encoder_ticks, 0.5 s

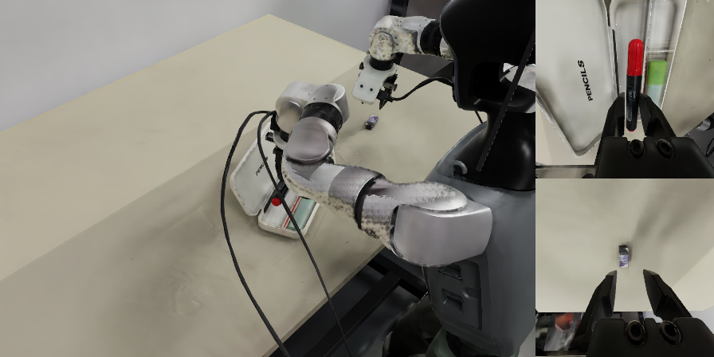R joints -85 -61 87 50 4 -17 68, 356 -305 63, 14 -15 -98, 96 24 10, 34. L joints -93 14 -70 28 -2 84 -71, 325 3 58, 12 -3 -99, -94 -32 -10, 17. Camera -132 557 677, 51 -56 -65, -74 -68 0
1077,1352,3043,2622,2089,1854,2816,34,987,2203,1257,2364,2023,2998,1241,17

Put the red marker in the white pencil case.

1140,1415,3047,2720,2089,1845,2758,33,1044,2179,1283,2404,2042,2977,1309,0
